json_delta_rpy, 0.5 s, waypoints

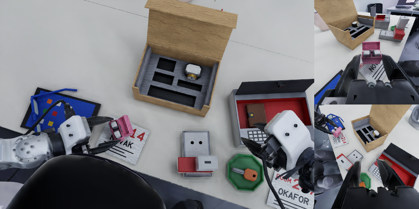R 262 -166 143, 35 69 -64, 89 -46 -1, 33. L 195 102 59, 61 -71 -35, -76 -65 -1, 46. Camera 96 -36 669, 29 10 -95, 33 -94 0

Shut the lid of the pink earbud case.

{"right": {"position": {"x": 0.0, "y": 63.5, "z": -1.8}, "rotation": {"roll": -0.7, "pitch": 6.6, "yaw": 14.0}, "grip": 0.14}, "left": {"position": {"x": 10.6, "y": -23.8, "z": 26.3}, "rotation": {"roll": -4.4, "pitch": -4.5, "yaw": 6.6}, "grip": 0.00}}
